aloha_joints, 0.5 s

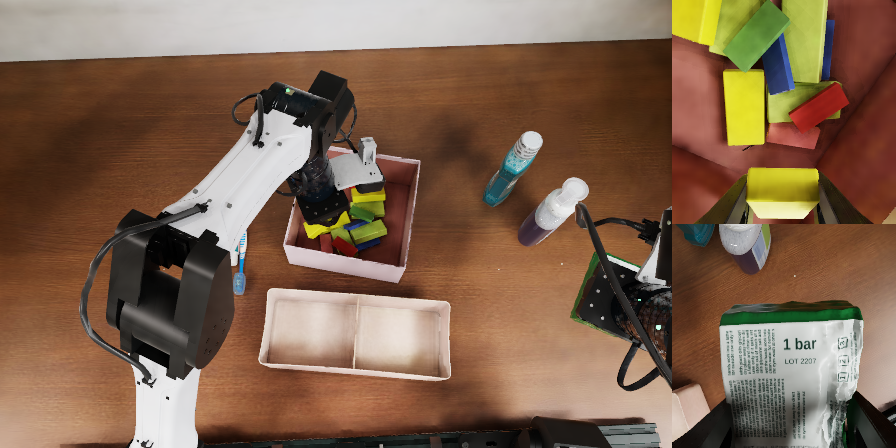R joints -8 52 63 -77 8 18, 182 -302 239, 35 -19 -92, -47 -88 0, 49. L joints -28 126 107 -72 10 43, 363 29 94, -10 -15 -98, -93 -33 15, 28. Camera 65 22 794, 37 -1 -93, -4 -100 -1
[-0.482, 2.199, 1.860, -1.248, 0.175, 0.752, 0.30, -0.140, 0.908, 1.101, -1.344, 0.146, 0.316, 0.51]

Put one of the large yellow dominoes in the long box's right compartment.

[-0.437, 2.062, 1.761, -1.201, 0.320, 0.785, 0.14, -0.380, 0.925, 1.230, -1.355, 0.039, 0.053, 0.38]
